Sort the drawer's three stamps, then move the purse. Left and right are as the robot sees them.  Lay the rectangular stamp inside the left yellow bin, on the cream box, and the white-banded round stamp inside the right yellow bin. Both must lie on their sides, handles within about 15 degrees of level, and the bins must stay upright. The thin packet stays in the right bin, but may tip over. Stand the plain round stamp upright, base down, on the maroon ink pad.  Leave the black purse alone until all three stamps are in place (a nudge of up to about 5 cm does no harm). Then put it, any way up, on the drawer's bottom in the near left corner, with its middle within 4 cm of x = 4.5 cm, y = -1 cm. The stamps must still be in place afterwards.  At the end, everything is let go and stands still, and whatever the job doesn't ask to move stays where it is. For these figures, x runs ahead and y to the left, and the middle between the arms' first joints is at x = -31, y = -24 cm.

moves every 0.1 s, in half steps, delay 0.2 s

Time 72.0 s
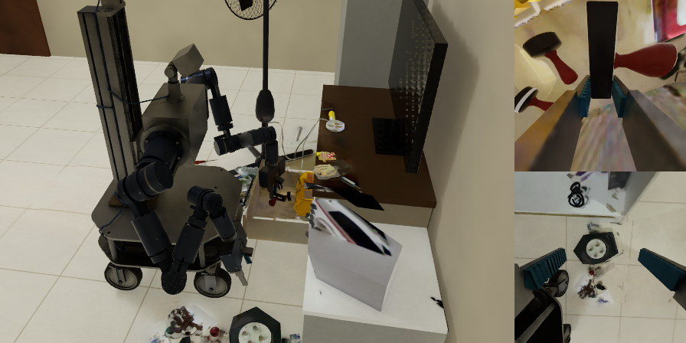C535 R494790519532595496489500401092e438769493 L520811657506600492453496412022e478771708

L565482579494448485490
L558492570494452487490e503508539
L550498562496458487490e501508537
L536498546497472490490
L523500529498484494490
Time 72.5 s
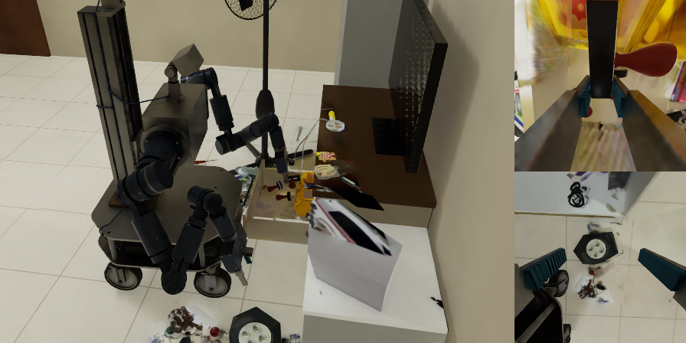C535 R494790519532595496489500401092e438769493 L536804677524597494499494400022e478773715

L510500512499492498490
hold
hold
hold
L508502498
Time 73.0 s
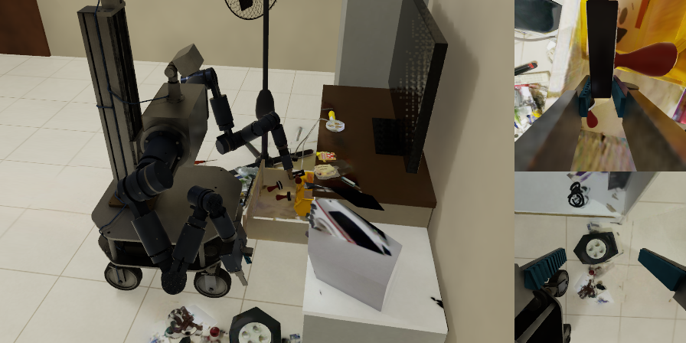C535 R494790519532595496489500401092e438769493 L541804682528596496510493401022e478774718

L514502498
L528504496499502498490
L538506493
L545508491
L550512492
L542516494
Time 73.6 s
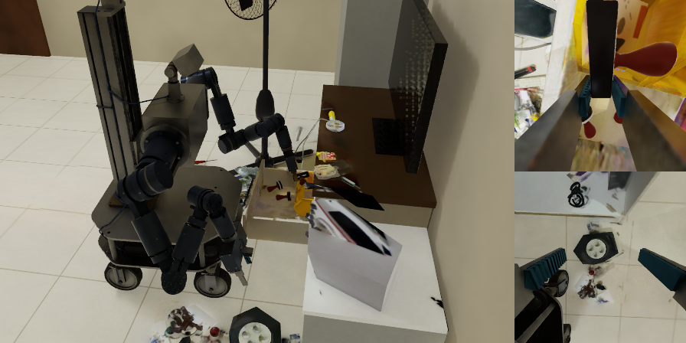C535 R494790519532595496489500401092e438769493 L547806681528596496510493401022e480772718

L534518494
L522524496
L513528496
L510526499
L508522500
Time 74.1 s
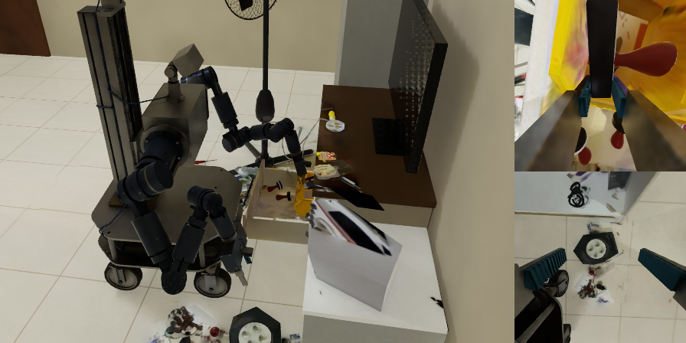C535 R494790519532595496489500401092e438769493 L556811679529596496510493401022e484769718

L506514498
L504510499
L502504499
hold
hold
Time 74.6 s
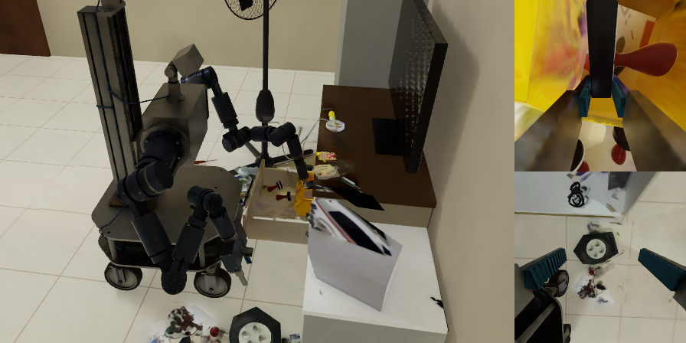C535 R494790519532595496489500401092e438769493 L558815679529596496510493401022e484769719

hold
L500500500500502500514
L500500500500502500509
hold
hold
hold
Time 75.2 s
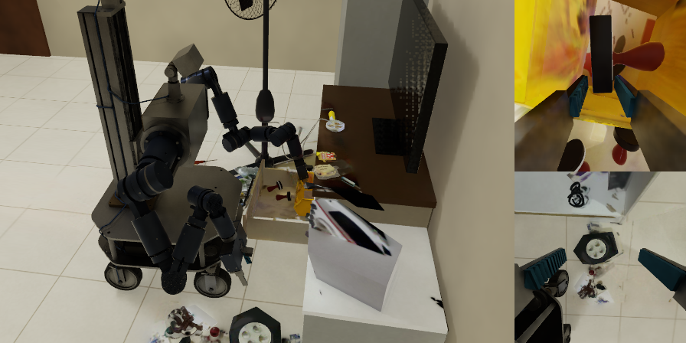C535 R494790519532595496489500401092e438769493 L558815679529596496509493401032e484769719

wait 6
L498492501
L496484499
L488472501
L482462503
L462458505502498501500
